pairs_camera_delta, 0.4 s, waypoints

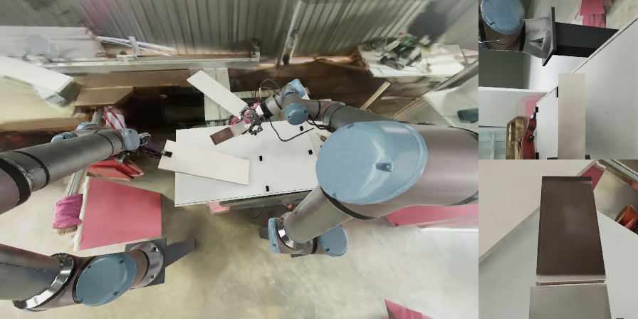R 7 -163 763, -75 40 53, -48 -88 -2, 60. L -314 -18 668, 92 29 26, -36 39 85, 16. Camera 781, 8 -42 -90

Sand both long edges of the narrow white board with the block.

R: position x=+63 y=+4 z=+7 rotation rx=+15.8 ry=-22.0 rz=-13.2 grip=-40 | L: position x=+68 y=-123 z=-96 rotation rx=+1.9 ry=-20.1 rz=+12.9 grip=-16
